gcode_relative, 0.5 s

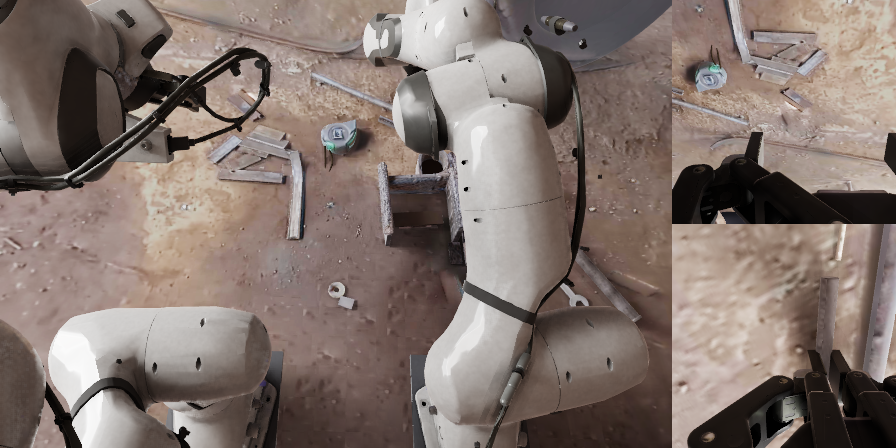R 730 -155 30, 0 -1 -100, -89 45 -1, 12. L 343 269 443, 47 -1 -88, 3 100 0, 89. Camera -114 -2 969, 45 3 -89, 3 -100 -2

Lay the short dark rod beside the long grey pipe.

T1 G91 G1 X0.0 Y0.0 Z-0.1 A0.1 B0.2 C-0.2 S22.8
